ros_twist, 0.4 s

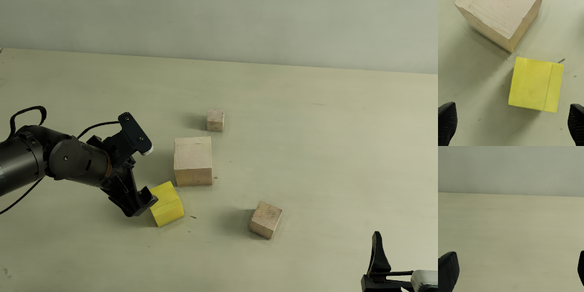R 179 -312 200, 98 -3 -21, -2 -100 8, 100. L 272 139 131, 32 -27 -91, -73 -68 -6, 94. Camera -11 -45 702, 55 6 -83, 11 -99 0

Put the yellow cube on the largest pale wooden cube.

right_twist: {linear: {x: 0.000, y: 0.000, z: 0.000}, angular: {x: 0.00, y: 0.00, z: 0.00}}
right_gripper: {position: 0.100}
left_twist: {linear: {x: 0.009, y: -0.026, z: -0.013}, angular: {x: 0.05, y: 0.12, z: -0.18}}
left_gripper: {position: 0.093}
